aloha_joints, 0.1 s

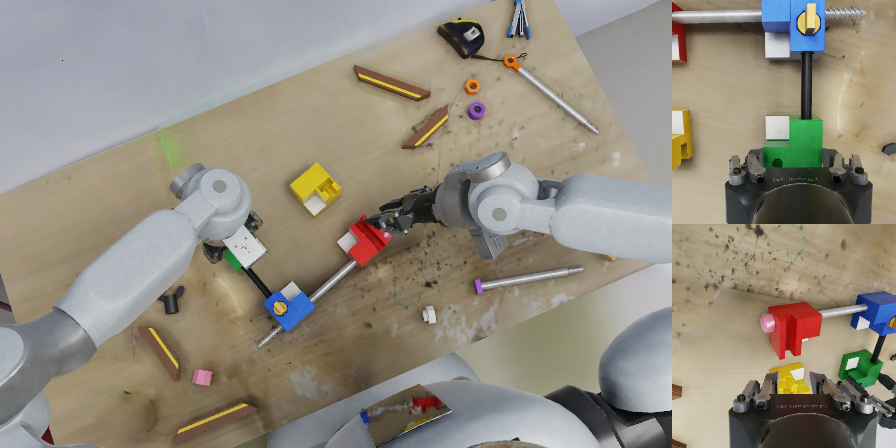R joints -48 28 -29 117 -87 31 -26, 359 -133 113, 32 46 -83, -29 88 37, 37. L joints 5 -57 69 -86 29 -9 67, 429 106 41, 1 1 -100, -28 96 0, 66. Camera 145 41 1239, 20 -9 -98, -42 -91 0
[0.090, -1.000, 1.197, -1.505, 0.500, -0.158, 1.166, 0.65, -0.834, 0.487, -0.499, 2.046, -1.511, 0.548, -0.454, 0.37]

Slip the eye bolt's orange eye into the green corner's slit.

[0.095, -0.997, 1.201, -1.518, 0.501, -0.155, 1.168, 0.25, -0.785, 0.430, -0.520, 2.007, -1.512, 0.567, -0.390, 0.38]
